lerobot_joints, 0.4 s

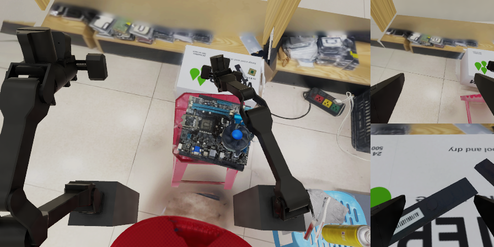R joints 19 180 133 -4 21 22, 629 -158 -202, 68 -14 -72, -20 -98 1, 86. L joints -1 70 74 -44 -1 0, 354 304 279, 77 2 -64, 1 -100 -2, 86. Camera -36 11 840, 35 0 -94, 2 -100 1
{"right_j1.pos": 18.5, "right_j2.pos": 179.5, "right_j3.pos": 133.5, "right_j4.pos": -4.0, "right_j5.pos": 20.8, "right_j6.pos": 22.3, "right_grip.pos": 100, "left_j1.pos": -0.8, "left_j2.pos": 70.0, "left_j3.pos": 74.1, "left_j4.pos": -43.9, "left_j5.pos": -1.5, "left_j6.pos": -0.1, "left_grip.pos": 100}

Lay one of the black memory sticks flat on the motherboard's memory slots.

{"right_j1.pos": 18.5, "right_j2.pos": 180.0, "right_j3.pos": 133.9, "right_j4.pos": -3.8, "right_j5.pos": 20.5, "right_j6.pos": 22.1, "right_grip.pos": 100, "left_j1.pos": -0.8, "left_j2.pos": 70.0, "left_j3.pos": 74.1, "left_j4.pos": -43.9, "left_j5.pos": -1.5, "left_j6.pos": -0.1, "left_grip.pos": 100}
